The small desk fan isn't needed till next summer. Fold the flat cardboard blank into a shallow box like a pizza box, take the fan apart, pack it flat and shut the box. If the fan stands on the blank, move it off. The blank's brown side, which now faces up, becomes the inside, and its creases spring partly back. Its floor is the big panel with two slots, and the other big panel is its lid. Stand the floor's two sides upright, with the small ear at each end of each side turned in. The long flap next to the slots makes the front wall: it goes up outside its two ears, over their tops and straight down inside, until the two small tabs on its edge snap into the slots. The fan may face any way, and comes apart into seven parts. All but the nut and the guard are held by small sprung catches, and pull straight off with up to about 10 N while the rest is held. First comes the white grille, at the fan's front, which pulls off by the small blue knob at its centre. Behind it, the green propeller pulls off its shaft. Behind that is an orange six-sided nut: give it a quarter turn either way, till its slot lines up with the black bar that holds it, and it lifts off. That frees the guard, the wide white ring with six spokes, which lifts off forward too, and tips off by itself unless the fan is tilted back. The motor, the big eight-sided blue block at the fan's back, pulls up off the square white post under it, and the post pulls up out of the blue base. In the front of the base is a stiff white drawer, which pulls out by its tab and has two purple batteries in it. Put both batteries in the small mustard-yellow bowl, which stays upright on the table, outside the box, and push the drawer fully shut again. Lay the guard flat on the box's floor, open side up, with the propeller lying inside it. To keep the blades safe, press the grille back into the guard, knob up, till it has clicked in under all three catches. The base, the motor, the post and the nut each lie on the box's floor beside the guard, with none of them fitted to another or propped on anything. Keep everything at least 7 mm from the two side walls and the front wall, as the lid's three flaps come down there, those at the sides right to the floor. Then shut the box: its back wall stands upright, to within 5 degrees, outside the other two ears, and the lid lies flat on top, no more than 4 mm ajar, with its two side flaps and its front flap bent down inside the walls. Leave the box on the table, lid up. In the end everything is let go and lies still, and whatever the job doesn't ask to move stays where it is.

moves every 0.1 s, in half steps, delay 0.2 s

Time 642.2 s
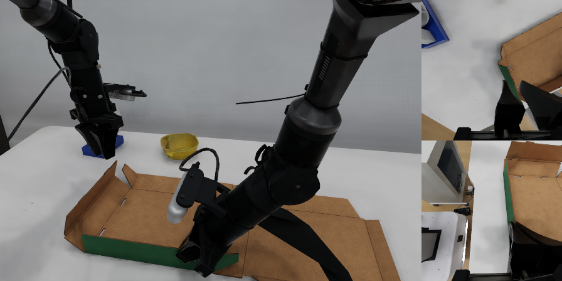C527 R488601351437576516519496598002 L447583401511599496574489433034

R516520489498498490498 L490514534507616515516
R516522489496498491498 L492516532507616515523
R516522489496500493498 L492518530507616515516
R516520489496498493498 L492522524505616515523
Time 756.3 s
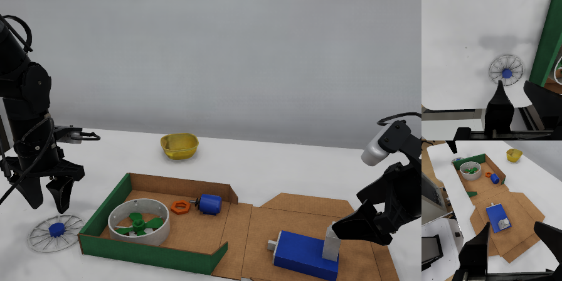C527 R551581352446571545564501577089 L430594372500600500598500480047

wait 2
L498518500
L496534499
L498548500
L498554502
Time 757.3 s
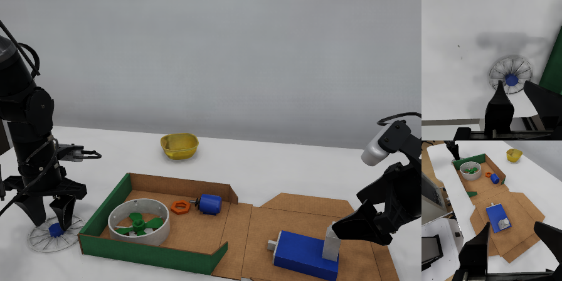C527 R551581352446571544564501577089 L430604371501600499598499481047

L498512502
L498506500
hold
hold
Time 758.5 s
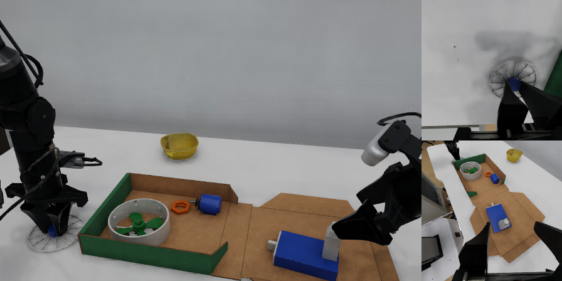C527 R551581352446571544564501577089 L430607371500600500598499481025

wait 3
L502454502
L504408501
L528386499498502500490
L553386498494500501490
L591412496492500500490
L613434494490496500490
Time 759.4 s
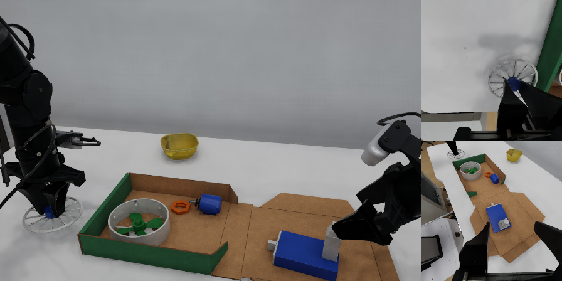C527 R551581352446571544564501577089 L431595372500600500598500480025

L629466493488496500490
L635488492488494500490
L631524491486494501490
L624546490486494503490
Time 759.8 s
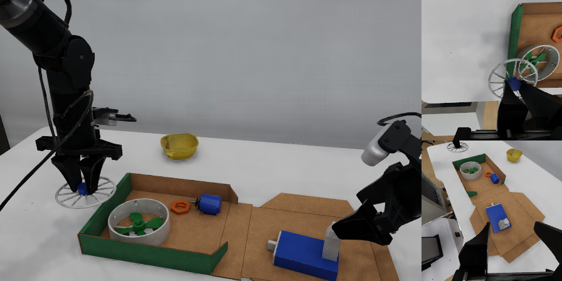C527 R551581352446571544564501577089 L449585373499600495598500478025

L582538490490496502490
L541518492
L515502493
L507496496
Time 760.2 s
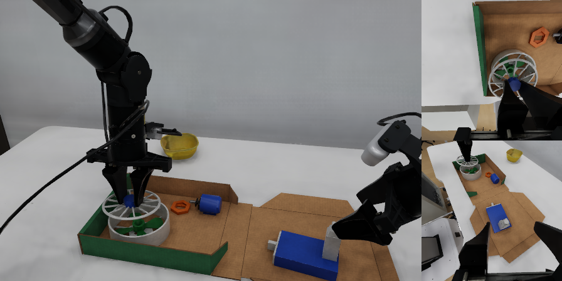C527 R551581352446571544564501577089 L466592372497599489598500479025

L507496496
L507496495
L507498495
L506498497
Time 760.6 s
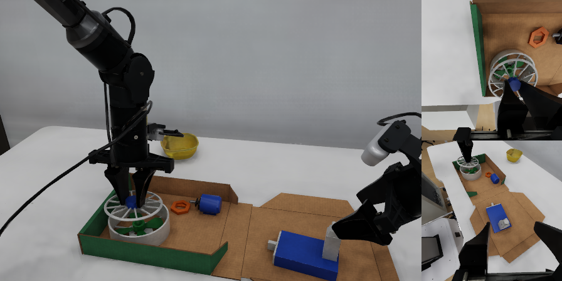C527 R551581352446571544564501577089 L467592372497599489598500480025

hold
hold
hold
hold
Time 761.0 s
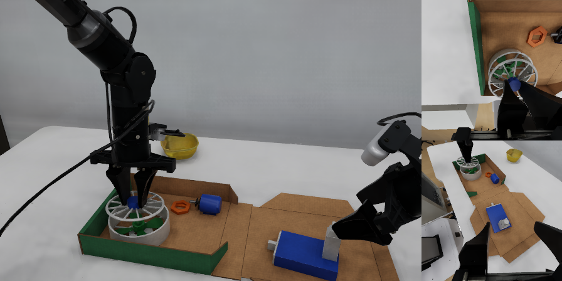C527 R551581352446571544564501577089 L467592371497599488598500480025

L500512500
L500524498
L502530498
L502532498
L500528498
L500526498
L500518498
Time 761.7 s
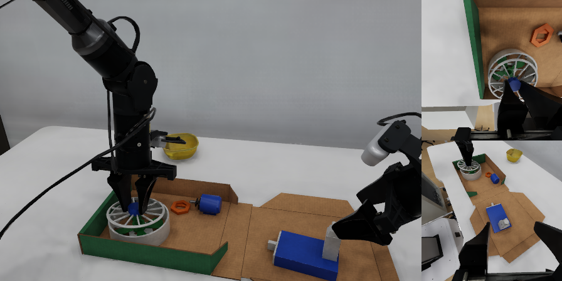C527 R551581352446571544564501577089 L467595371497599487598501480025

L498510498
L498506502
L499506506
L500504512
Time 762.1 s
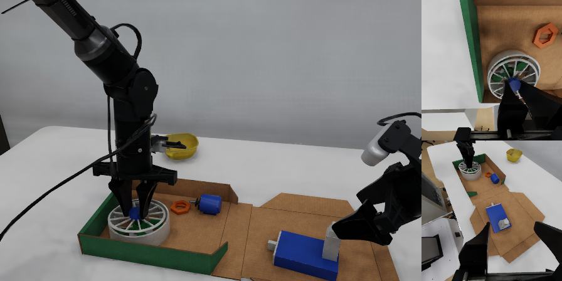C527 R551581352446571544564501577089 L468597371497599487598500480025

L503504518
L501502516
L498502509
L495502505506500499490
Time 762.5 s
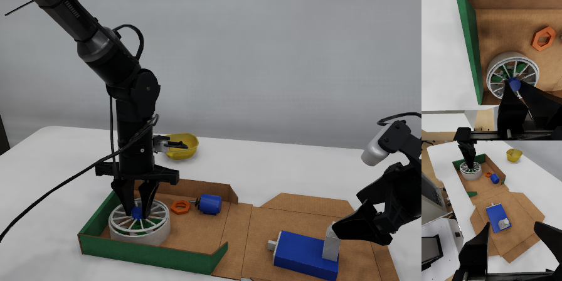C527 R551581352446571544564501577089 L468598372497599488598500481025

L494504503510500498490
L494506503514500497490
L497504505517500495490
L497506505518502497490
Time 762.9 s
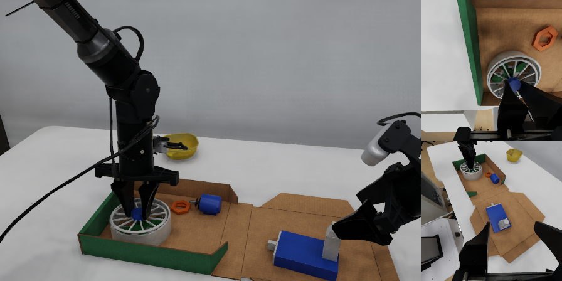C527 R551581352446571544564501577089 L468598372498599489598500482025

L495508505518502497490
L494508503514502497490
L494506501508502498490
L494506501
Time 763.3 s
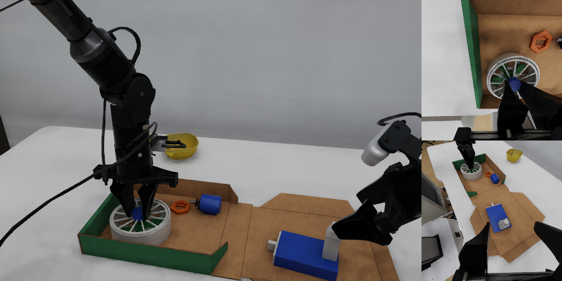C527 R551581352446571544564501577089 L468598372500600497598499482025

L494506499
L494506499
L494504499
L496502499
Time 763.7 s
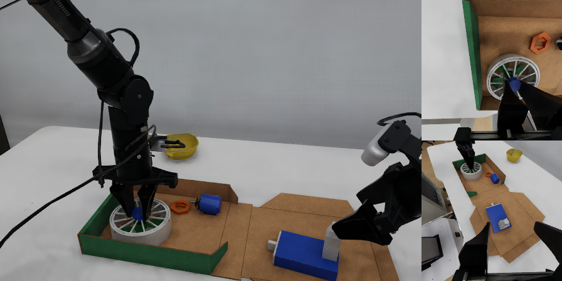C527 R551581352446571544564501577089 L468599372501600499598499482025

hold
hold
hold
hold
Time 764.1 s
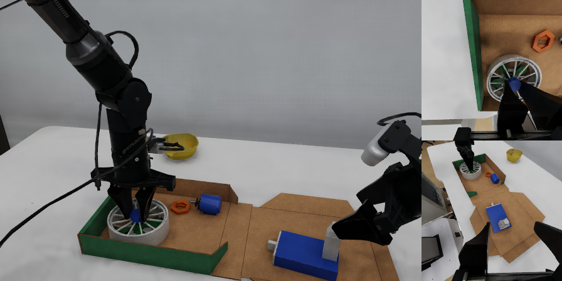C527 R551581352446571544564501577089 L468599372500600499598500481025

L498504498498500502490
L495510493
L492516491496500503490
L491520487494500503490
L489524484493500505490
L484530481493500505490
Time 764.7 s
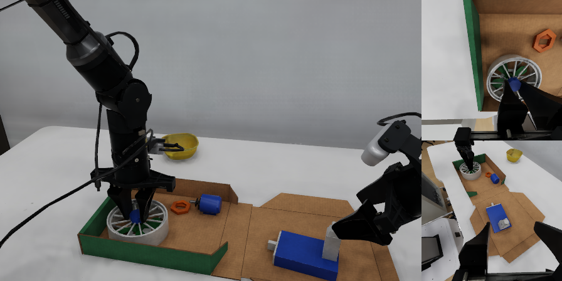C527 R551581352446571544564501577089 L467600372500600499598500481025

L484530481493500505490
L486528480493500505490
L486528480493500505490
L486528480493500505490
L486528480493500505490
L486528480493500505490
L486528480493500505490
L486528480493500505490
L492514491496500503490
L500500500502500498490
L500502498502500500515
L498504498500500500515
L498504498500500500513
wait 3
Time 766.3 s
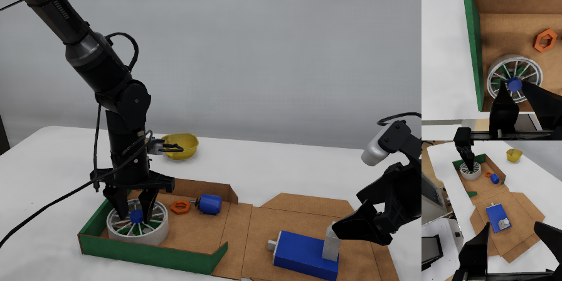C527 R551581352446571544564501577089 L467600372500600500598500481039

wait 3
L502456498
L504410497
L524414495514520497500
L546436493529542494500
L570466492540560486500
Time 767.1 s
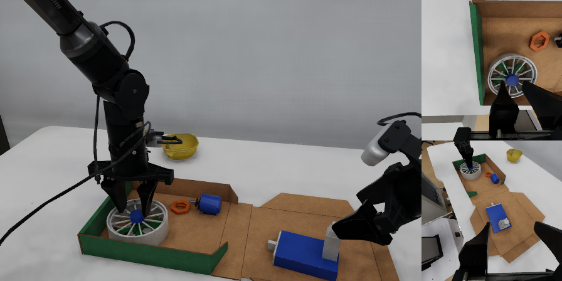C527 R551581352446571544564501577089 L467594371500600500598500480040

L578480493544566483500
L588484493542568475500
L596484491539568472500
R493522504500486500500 L606482489534568465500
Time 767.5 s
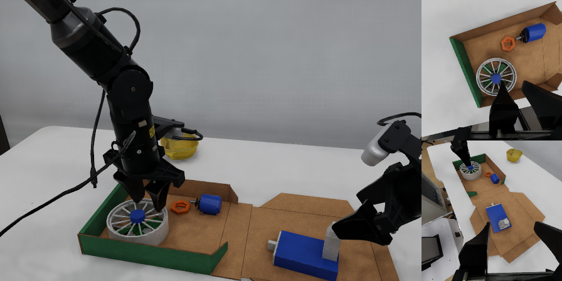C527 R551581352446571544564501577089 L476590369508598518587502450040

R483542507500474500500 L611480486529568460500
R478560512504464499500 L615482484526568456500
R474564515506458497500 L616486479526570458500
R480562512506460499500 L617490475524570455500
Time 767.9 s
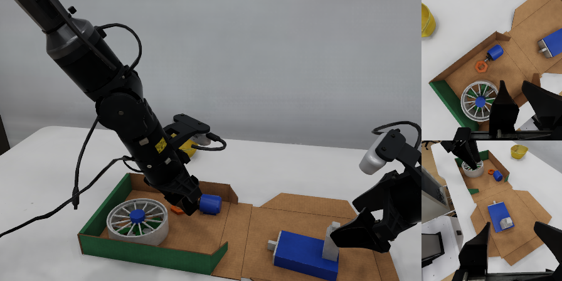C527 R550586352442572539559503581089 L492588367535590527562499422040

R485558509506464499500 L619490473521570453500
R491550506506472499500 L619488475514568448500
R495542505504478499500 L618484479508566446500
R497532505504486499500 L613482482503564442500
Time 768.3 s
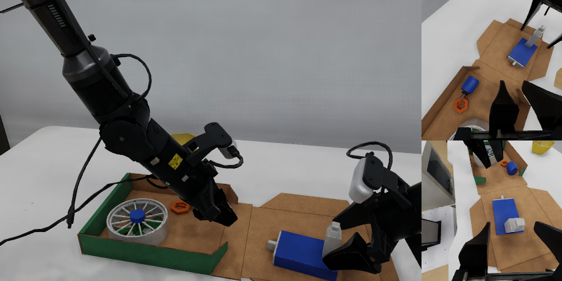C527 R547597353436571528542502591089 L510589362564575515527497404040

R497526505504492499500 L608482479499564443500
R497520505504496499500 L600482478499564445500
R498516509 L592484480500566447500
R498510511 L558484487501544463500
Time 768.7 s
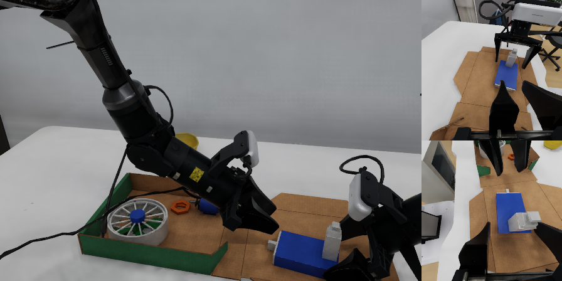C527 R547603352434572523535503594089 L528590358585552488489495401040

R498504513 L527486493500522480500
R500500510 L511486502500506492500
R500498510 L508486509
R500498510 L506488511
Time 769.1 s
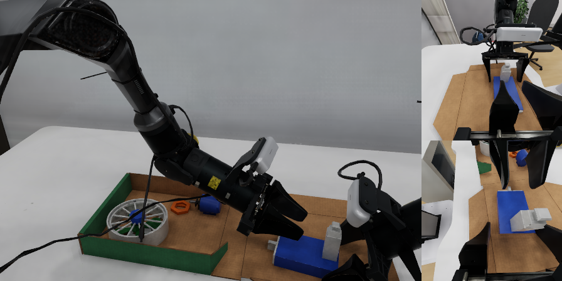C527 R547605352434571523535502594089 L537590355587536467465498406040

R500498510 L506488511
R500498508 L506490509
R499498504 L503494506
hold
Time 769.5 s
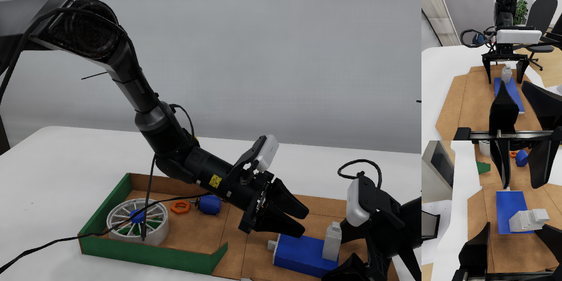C527 R547605352434571523535502594089 L538589356588535467465499406040

hold
R500500502502500500460
R500500500502500500460
R500500500500500500460
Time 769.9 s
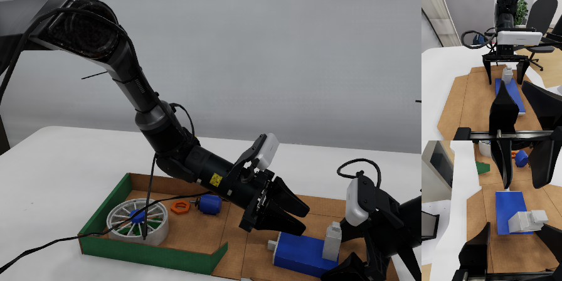C527 R547605353434571524535501594082 L538588356588534467465500406040

R500500498500500500460
R500500498498500500460
R500500498498500500460
hold
